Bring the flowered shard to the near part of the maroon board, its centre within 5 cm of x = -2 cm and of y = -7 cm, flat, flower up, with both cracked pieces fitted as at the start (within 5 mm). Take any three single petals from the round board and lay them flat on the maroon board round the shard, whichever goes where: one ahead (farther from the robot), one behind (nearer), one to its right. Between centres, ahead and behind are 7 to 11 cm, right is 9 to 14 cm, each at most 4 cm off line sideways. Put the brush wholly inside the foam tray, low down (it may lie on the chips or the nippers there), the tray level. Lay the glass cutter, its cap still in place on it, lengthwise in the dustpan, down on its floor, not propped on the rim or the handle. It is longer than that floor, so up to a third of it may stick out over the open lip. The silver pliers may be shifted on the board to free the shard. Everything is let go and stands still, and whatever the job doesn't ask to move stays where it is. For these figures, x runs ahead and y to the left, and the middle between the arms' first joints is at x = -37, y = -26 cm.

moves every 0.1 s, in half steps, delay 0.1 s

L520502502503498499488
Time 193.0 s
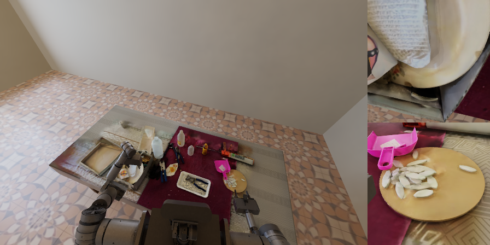C546 R622789351510535593599500489080e617765199 L411777390499600501600501492080e383754342

L539506504503494499488
L582512505506490497495
L617516508510486494500e549506511
L639518509510484494500e558504514
L637516510511484497500
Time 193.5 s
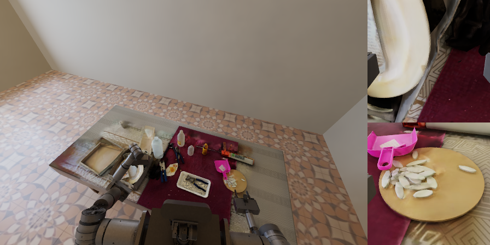C546 R622789351510535593599500489080e617765199 L430779393501600507600499504070e392756344

L645518508512484495500
L646520506513484493500
L618534498510488494500
L591550489506492497500
L553572479e512530470
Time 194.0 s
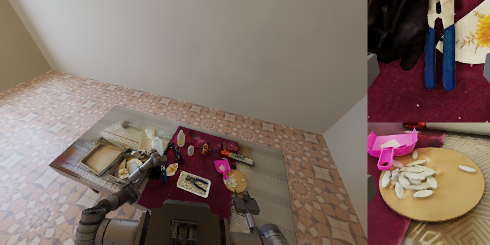C546 R622789351510535593599500489080e617765199 L464786396503598519598493521069e412760343

L529586473e491536463
L508574474
L503558479
L500530488
L499512493
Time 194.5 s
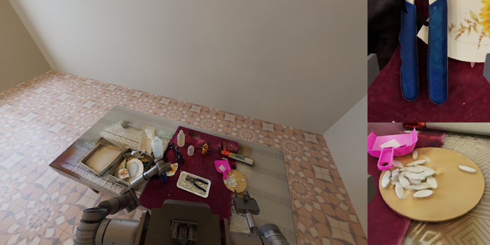C546 R622789351510535593599500489080e617765199 L469802391503598519598493520069e412766336

hold
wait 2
L500520488
L501538478
L500548472
L500548475
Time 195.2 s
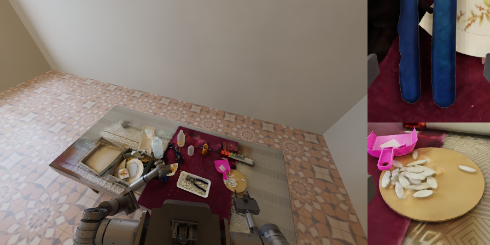C546 R622789351510535593599500489080e617765199 L469806388503598519598493520069e411768333

L501542482
L501536487
L499522493
L498508495
L499502497500498500471
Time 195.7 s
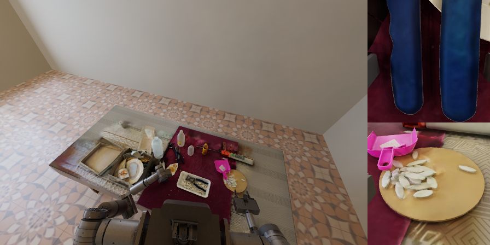C546 R622789351510535593599500489080e617765199 L469814385503598519598493520069e409772329

L500500500500498500471
L500500500500500500488
L500500500500500500488
L500500500500500500488
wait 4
L500484500496500500490
L501468498488500500490
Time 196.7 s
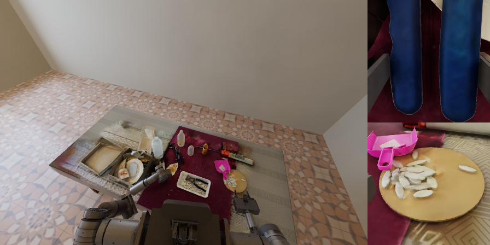C546 R622789351510535593599500489080e617765199 L469814385503598518598493521053e409771329

L512460500487500502490
L523458504490500501490
L541458500499502502490
L551458499508502502490
L550448501515516506490
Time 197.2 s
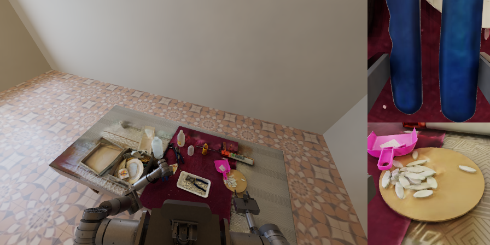C546 R622789351510535593599500489080e617765199 L473806384500599511598497521053e417767335

L544438507522528510490
L555462524517554507490
L567492535508576507490
L565500543508578507490
L562500544508578507490e514466528
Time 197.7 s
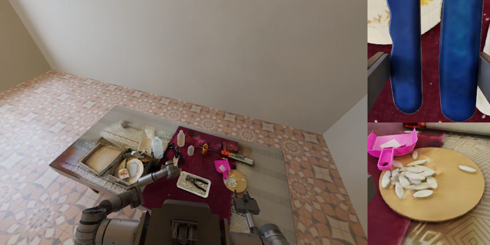C546 R622789351510535593599500489080e617765199 L491798389505597523594503466053e423758344

L564502545508576507490e525470521
L575504542506572506490
L581504548509566505490
L587504553510562503490e556460518
L597506557510556503490e576458508
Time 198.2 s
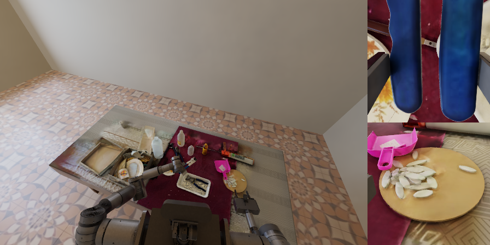C546 R622789351510535593599500489080e617765199 L510800402515596523551512415053e430747351

L609508555508550502490
L596512549508542502490
L583514544509534500490
L549536523506518501490e554484485
L519550506e533510477
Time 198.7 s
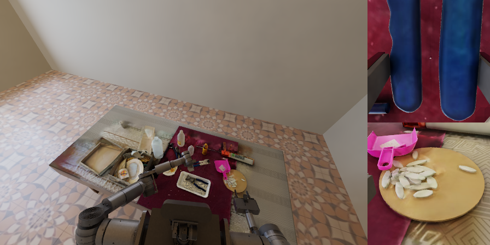C546 R622789351510535593599500489080e617765199 L531805414522595523520519404053e446737353

L509548496
L502534497
L500518496
L501504498
hold
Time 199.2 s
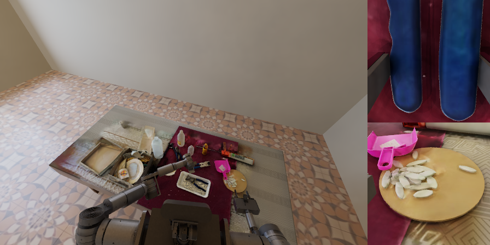C546 R622789351510535593599500489080e617765199 L532814413522595523519519404053e450738350

hold
L500500500500502500514
L500500500500502500512
hold
hold
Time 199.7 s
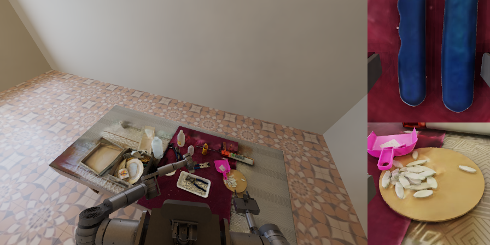C546 R622789351510535593599500489080e617765199 L532814414522595523518519404066e450738350

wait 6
L499480497
L496460495
L467444498496482500515
L436438500490466501515
L398458509482442504505
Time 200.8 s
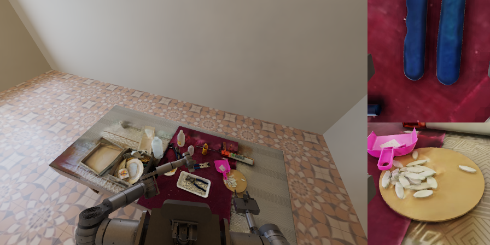C546 R622789351510535593599500489080e617765199 L526803412519596521530515406080e446738351

L368482515476422505500
L358492516474418506500
L359492515474418506500
L384504511478432506500
L411520507482446504500e455490518
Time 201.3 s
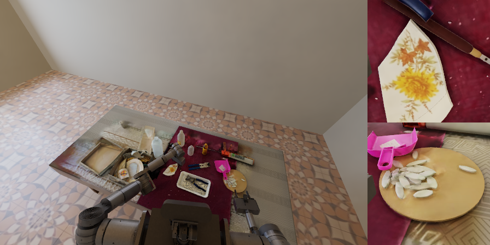C546 R622789351510535593599500489080e617765199 L492801414502600506585501447080e436739355

L458534502490472501500e469492515
L486540504498492503500
L502526497
L502506497
hold
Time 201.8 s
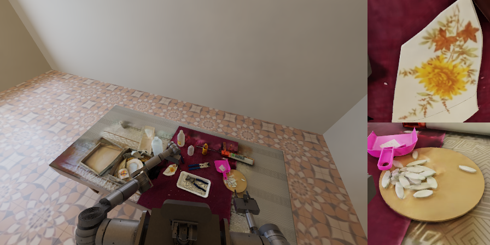C546 R622789351510535593599500489080e617765199 L487806415501600501591500459080e432738356

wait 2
L503514499
L507528499500496500500
L508536498
L509534496500496500500
L504520497e495496504
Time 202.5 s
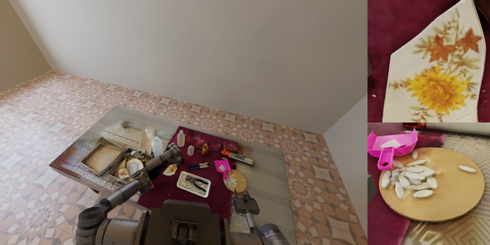C546 R622789351510535593599500489080e617765199 L488812415501600502592500462080e433739356

L501506498e492494507
L495500504
hold
hold
hold
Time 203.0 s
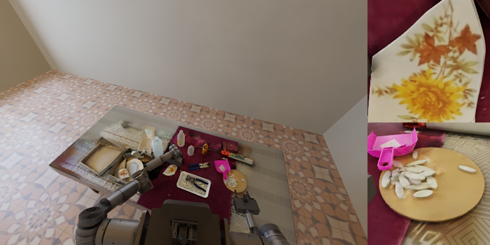C546 R622789351510535593599500489080e617765199 L489814413501600501592499462080e433739356

hold
L495494504
L492490509
L496494507
hold
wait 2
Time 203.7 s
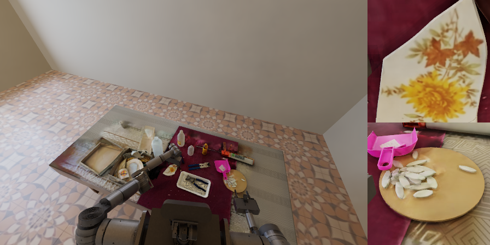C546 R622789351510535593599500489080e617765199 L488813415501600501593500462080e433738356

L500506500
L503512499
L504516497
L504516497
L502510497
hold
